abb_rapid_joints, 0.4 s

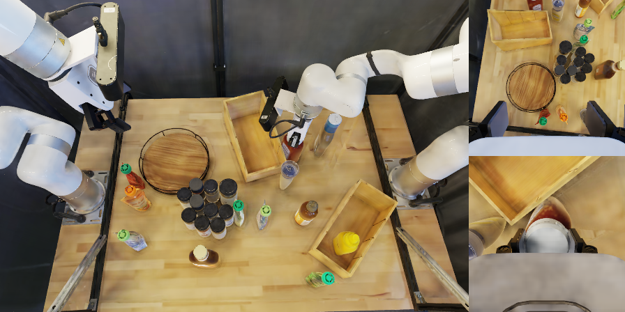R joints 115 7 -134 44 4 48 3, 124 -149 139, 0 0 -100, 92 -40 0, 51. L joints -8 -56 5 54 8 85 -7, 29 276 458, 4 -38 -92, -100 -9 -1, 89. Camera -336 69 984, 43 -2 -90, -5 -100 0
T_ROB_R: MoveAbsJ [115.1,6.6,-133.5,43.6,4.5,47.8,3.2], vmax, fine, tool0;
T_ROB_R: g_MoveTo 50.5;
T_ROB_L: MoveAbsJ [-7.6,-55.8,4.9,53.9,7.6,85.2,-6.5], vmax, fine, tool0;
T_ROB_L: g_MoveTo 88.8;

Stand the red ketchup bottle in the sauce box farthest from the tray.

T_ROB_R: g_MoveTo 9.8;
